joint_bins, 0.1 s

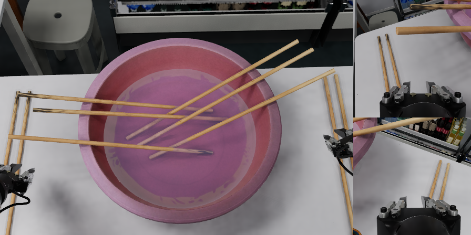R joints -9 25 -35 89 72 -40 7, 630 -364 95, 62 9 -78, 32 -94 14, 31. L joints 2 -18 46 -90 -74 35 -2, 594 389 89, 58 -13 -80, -35 -93 -10, 32. Camera 167 54 1150, 45 -3 -89, -7 -100 0

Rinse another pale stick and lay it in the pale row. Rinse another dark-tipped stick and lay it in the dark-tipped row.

146 128 113 128 108 129 105 95 121 129 130 122 144 131 144 95
